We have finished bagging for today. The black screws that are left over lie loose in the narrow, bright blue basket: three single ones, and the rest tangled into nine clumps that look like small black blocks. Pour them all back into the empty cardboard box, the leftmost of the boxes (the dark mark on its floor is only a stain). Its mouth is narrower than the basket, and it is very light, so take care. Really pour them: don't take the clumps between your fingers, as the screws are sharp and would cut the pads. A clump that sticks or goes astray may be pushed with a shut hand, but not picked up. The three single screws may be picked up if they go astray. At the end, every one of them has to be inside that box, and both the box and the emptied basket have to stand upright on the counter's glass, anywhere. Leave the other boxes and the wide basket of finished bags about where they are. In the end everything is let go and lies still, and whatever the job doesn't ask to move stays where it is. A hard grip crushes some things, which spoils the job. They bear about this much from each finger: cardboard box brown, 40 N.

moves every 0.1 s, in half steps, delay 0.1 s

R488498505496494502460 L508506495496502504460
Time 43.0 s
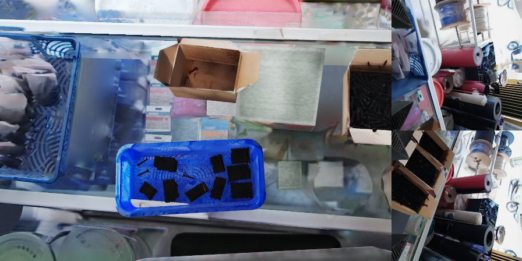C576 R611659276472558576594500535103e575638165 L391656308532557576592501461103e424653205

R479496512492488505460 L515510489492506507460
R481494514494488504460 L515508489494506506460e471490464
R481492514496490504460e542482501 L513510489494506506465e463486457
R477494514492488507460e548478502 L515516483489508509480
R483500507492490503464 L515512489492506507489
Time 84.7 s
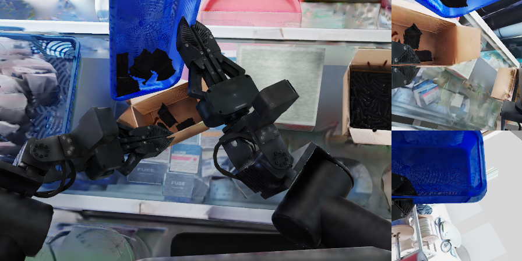C576 R475661325455493589578546543002e570652219 L462701287565571527538500408002e399638188

R510512503495504510498
R508514501495504510498
R504514500495504510498
R504516500495504510498e492500503
R504516500495504510498e492500507
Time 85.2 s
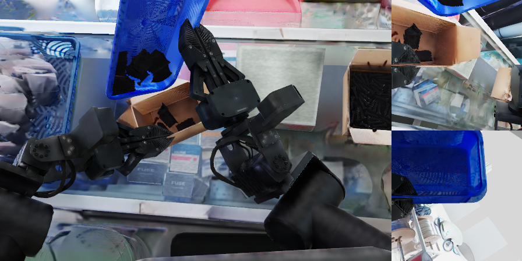C576 R476663325458492590573556539002e567652217 L462701287565571527538500408002e399638188

R500514500495502508498
R500514498495502510498
R502512498496502506498
R504512500
R504508502
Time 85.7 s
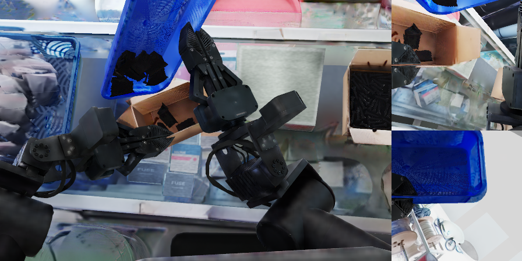C576 R475664324460491591570561537002e564653217 L462701287565571527538500408002e399638188

R504506502
R504506502
R504506502
R504506502
R502506502
R502504500
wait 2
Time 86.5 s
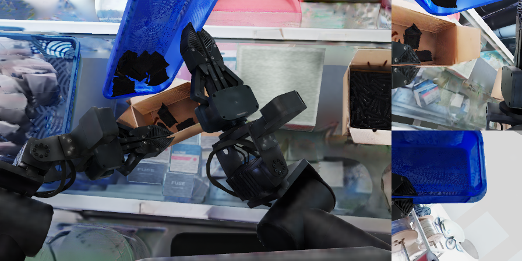C576 R476665325460492591570561536002e565653217 L462701287565571527538500408002e399638188

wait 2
R490490499507496485498
R478480498512494471498
R478472500515492465498
R478472498515490465498
R482478499515490465498
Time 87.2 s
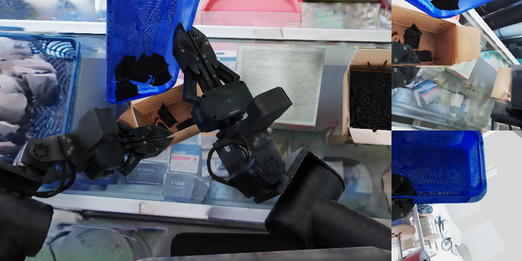C576 R472662324454495589581539544002e570651222 L462701287565571527538500408002e399638188

R480480498515490467498
R478484496515492467498
R475488494515492465498
R473480494515490465498
R474470496515492467498
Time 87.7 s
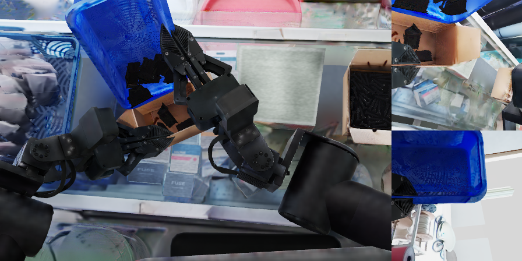C576 R466660322446501584584505554002e577647230 L462701287565571527538500408002e399638188

R474462496515492467498
R469462494515490467498
R472462496517492467498e499486532
R469466494517492465498e492488531
R469472490514492469498
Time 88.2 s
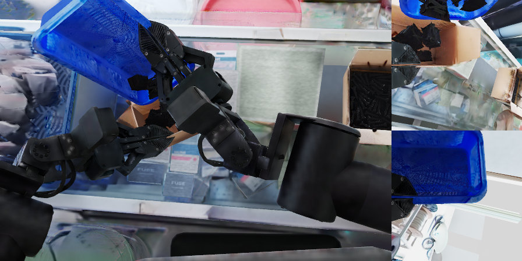C576 R459654321441509580576470558002e579643239 L462701286565571527538500408002e399638188

R469474490514492471498
R477484494508494479498
R496486500506496494498
R512494505
R525508508497504510498
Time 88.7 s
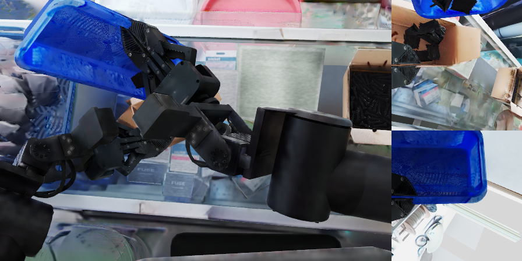C576 R456650320439512578568457559002e578641243 L462701286565571527538500408002e399638188

R527510510492506523498
R529516510490506521498
R529522510490508521498
R527522510490508525498e501520456
R525526506490506521498e499520458
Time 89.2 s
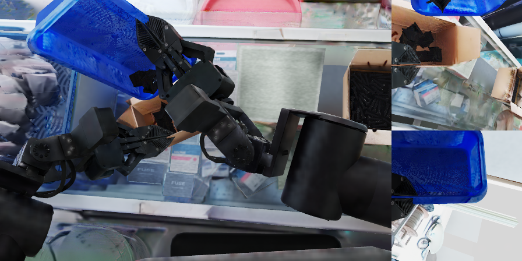C576 R462651322441504581578477558002e580643237 L462701287565571527538500408002e399638188

R522526504490506521498
R522524504490506525498
R520530504490506523498
R520530504490506523498
R518526503490506523498
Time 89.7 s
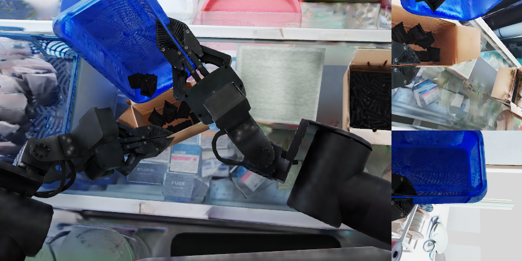C576 R468656323444498583583499556002e579647229 L462701287565571527538500408002e399638188

R518524503490506521498
R510516501493502513498
R512510503493504517498
R516506505490506525498e478514472
R512510503490504523498
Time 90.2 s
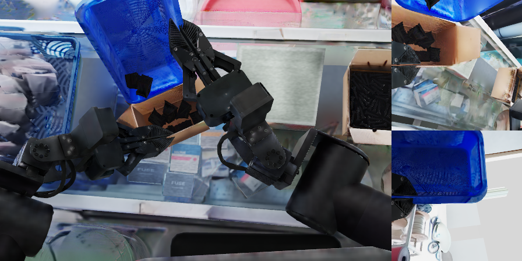C576 R471658324448494585583518552002e576649224 L462701287565571527538500408002e399638188

R512512503492506521498
R512512503492506521498
R510514501492504521498
R508512501493504515498
R506512500493504513498
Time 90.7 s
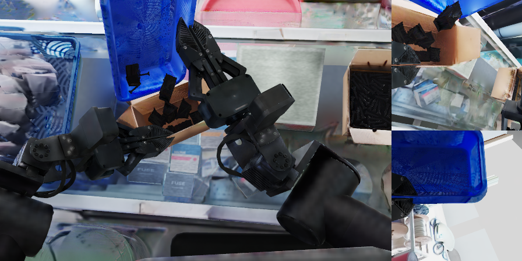C576 R474660325453491588581536547002e571651219 L462701287565571527538500408002e399638188

R506510500493502515498
R506512500493502513498
R504512500495502510498
R504512500495502512498
R504512500495502510498e494500504
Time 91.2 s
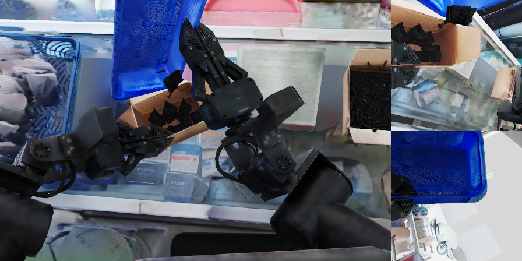C576 R476661325455489589576547544002e568652217 L462701287565571527538500408002e399638188

R502512498495502508498e494500506
R496512496497502508498
R496514496495502510498
R496516494493502513498
R500514496495502510498
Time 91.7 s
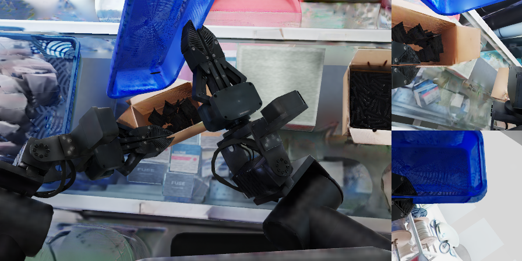C576 R477663324459488590572557540002e565653217 L462701287565571527538500408002e399638188

R498516496495502510498e488500505
R500512498497502508498e495500510
R492506497
R494504498
R496504498
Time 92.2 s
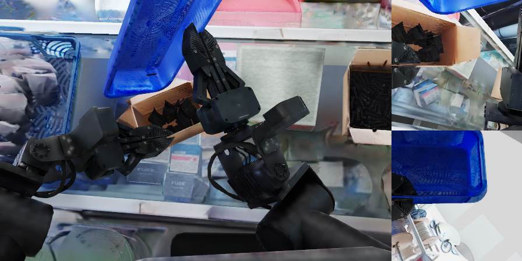C576 R477664324461487591569561538002e563653217 L462701287565571527538500408002e399638188

R496506498
R496506498
R498502500
hold
hold
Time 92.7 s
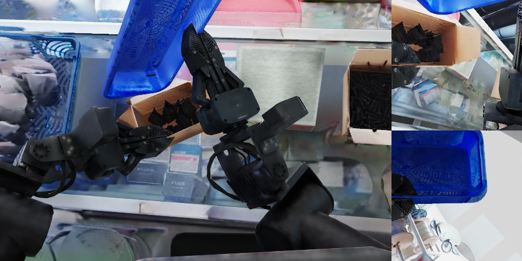C576 R476664324460488591569561538002e564653218 L462701287565571527538500408002e399638188

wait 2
R487490491507496485498
R475480482516494471498
R477474482519494466498
R479478484519494466498
R483482485518496471498
R485488487514496475498
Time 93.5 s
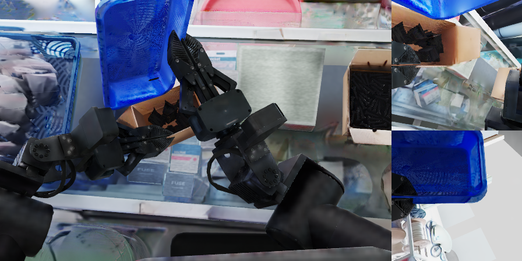C576 R470660319452486587581533549002e569651221 L462701287565571527538500408002e399638188

R485490487512496479498
R501490488513500489498
R511494487514500497498
R511504493508500499498
R509506491508500501498
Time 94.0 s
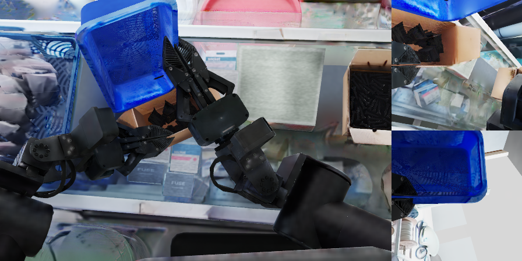C576 R469658316450482584582519553002e571651222 L462701287565571527538500408002e399638188

R507500487510500503498
R503504488508500501498
R503502488508500501498
R503500488508500503498
R503502490508500503498
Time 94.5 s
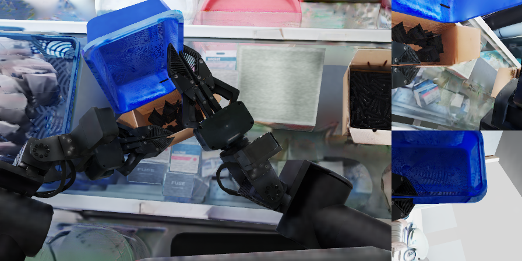C576 R471657313450473582582516555002e569651222 L462701287565571527538500408002e399638188

R501502492506500502498
R504504494504502502498e495498510
R504500494506502502498e493498513
R499500492508500501498
R502500494506500504498
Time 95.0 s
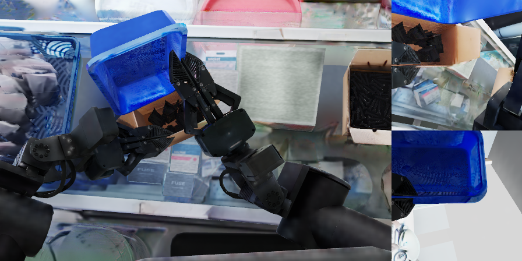C576 R471657311451467580582514556002e567651223 L462701287565571527538500408002e399638188

R504502494504500502498
R504500494506500502498
R504500494506500502498
R504500496506502502498
R506498496506502502498
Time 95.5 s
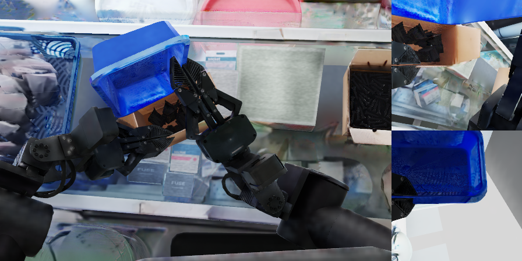C576 R472657309451462578581513557002e564652223 L462701287565571527538500408002e399638188

R506500496506502504498e489498515
R504500500e495498514
R496500500
hold
hold
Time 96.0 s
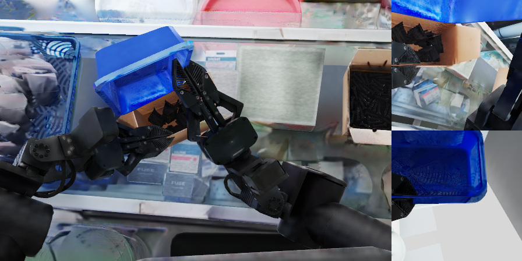C576 R473657308452459578582512557002e565651225 L462701287565571527538500408002e399638188

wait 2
R508492503488500497498
R519486507475502494498
R526482500475502494498
R524482500478502496498
R524486502476502496498
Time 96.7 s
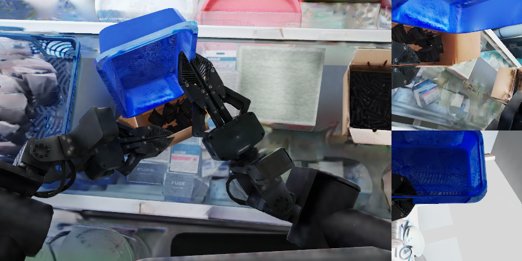C576 R476655310452476585583518552002e577649222 L462701287565571527538500408002e399638188

R524484502475502494498
R524486502477502494498
R526486504478502496498
R529486508475502494498
R531484508477502494498
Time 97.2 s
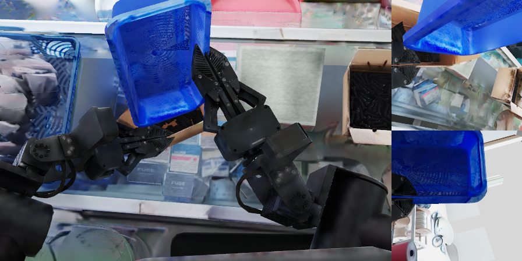C576 R482654311453500588586525545002e590644221 L462701287565571527538500408002e399638188

R531484506479502494498e534482493
R531492506477502494498e529484492
R534494503476504496498
R532494503477504494498
R530496504477504494498
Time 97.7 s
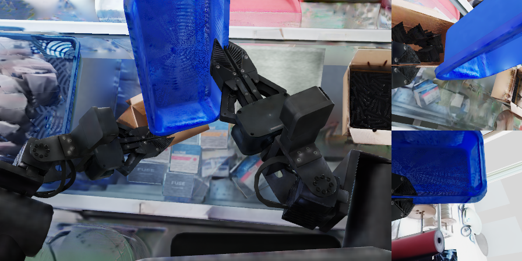C576 R489654312456523587588530537002e598639222 L462701287565571527538500408002e399638188

R531498506477502494498
R531500506477502494498
R531498506479504494498
R528502504479504494498
R528506502479502494498
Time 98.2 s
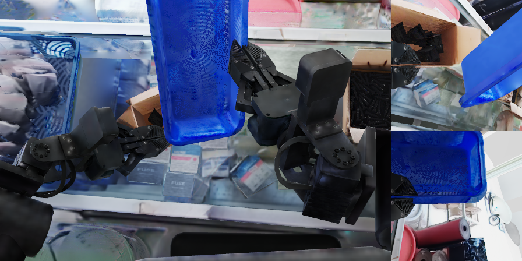C576 R496657311460545580591533527002e602635226 L462701287565571527538500408002e399638188

R528506504477502492498
R528508504477504492498e501494516
R525504506479504494498e497496514
R522510502478504496498
R522512504479504494498
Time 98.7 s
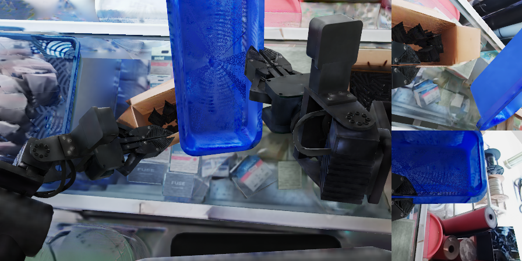C576 R502661310465565568593533517002e602632231 L462701287565571527538500408002e399638188

R522514502477502494498
R520514500477502494498
R522514504479504494498
R518516503477504494498
R520518502477504494498
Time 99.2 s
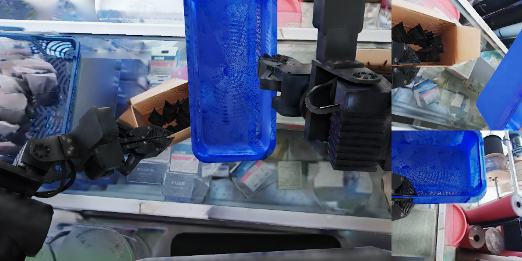C576 R507667308471581551595530507002e601630237 L462701287565571527538500408002e399638188

R518516503477502494498
R518518501475502494498
R516518503477504494498
R516520501477504494498
R514522495479502494498e506470532
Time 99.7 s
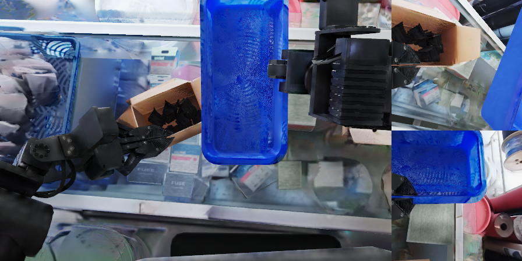C576 R512672307477592532597525499002e599627244 L462701287565571527538500408002e399638188

R514522497486502495498e512464529
R520524500488500495498
R518524499486500495498
R518524497492502497498
R512524495e518482501
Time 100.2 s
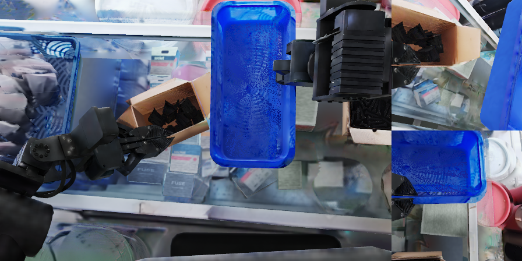C576 R515678306480596522597522495002e600623248 L462701287565571527538500408002e399638188

R513528491e522478498
R520524494
R516524495
R513528493
R515532491
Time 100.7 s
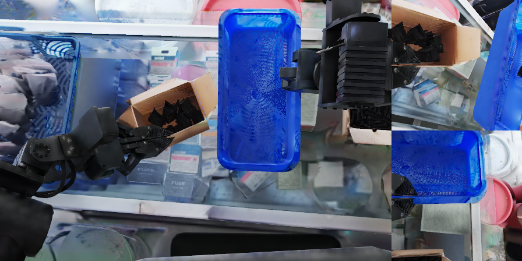C576 R517684305480596522597522495002e603621247 L462701287565571527538500408002e399638188

R515528491
R513528491e511492493
R513528491e512492495
R516528495
R512520497
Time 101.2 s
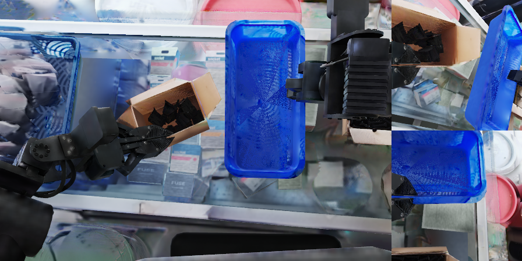C576 R520691303480596522597522495002e605621245 L462701287565571527538500408002e399638188

R509522493
R511526493
R513532491
R511524491
R509522493
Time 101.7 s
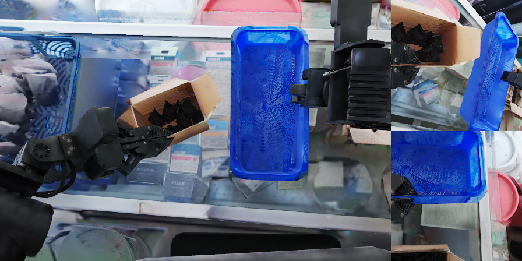C576 R522697302480596521597522494002e606621243 L462701287565571527538500408002e399638188

R508524495
R509526493
R507520491
R508518493
R508518495
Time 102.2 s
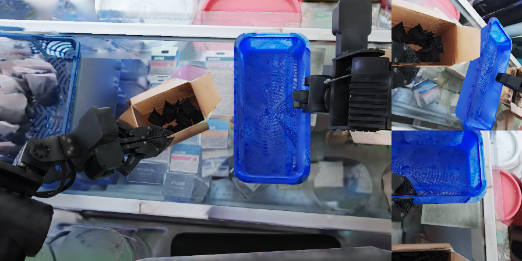C576 R523701302480596522597522495002e606622242 L462701287565571527538500408002e399638188

R508518495
R508518495
R506514496
R506512496
R504512496
